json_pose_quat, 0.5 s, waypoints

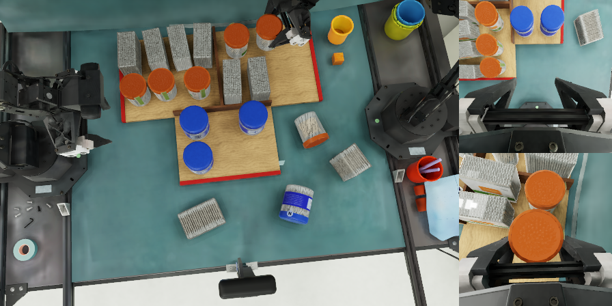R 256 -135 80, -11 63 -77, 98 20 2, 59. L 1 247 247, -1 -40 -92, -100 0 1, 66. Camera -236 12 930, 21 -1 -98, -10 -99 -1
{"right": {"position": [0.256, -0.135, 0.080], "rotation": [0.256, -0.593, -0.731, -0.220], "gripper": 0.059}, "left": {"position": [0.001, 0.247, 0.247], "rotation": [0.146, 0.693, -0.692, 0.142], "gripper": 0.066}}

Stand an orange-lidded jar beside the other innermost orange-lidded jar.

{"right": {"position": [0.260, -0.133, 0.049], "rotation": [0.257, -0.598, -0.725, -0.225], "gripper": 0.038}, "left": {"position": [0.000, 0.247, 0.247], "gripper": 0.067}}
